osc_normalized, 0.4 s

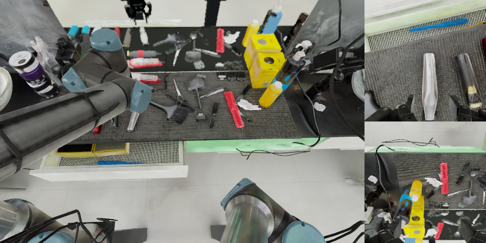R 378 -375 421, 50 -1 -87, 1 100 -1, 88. L 505 184 105, 0 0 -100, 24 97 0, 57. Camera 62 -6 747, 48 -3 -87, -4 -100 1

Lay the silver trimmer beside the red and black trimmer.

[0.000, 0.000, 0.000, 0.000, 0.000, 0.000, -1.00, -0.004, 0.003, -0.183, 0.000, 0.000, 0.014, -0.32]
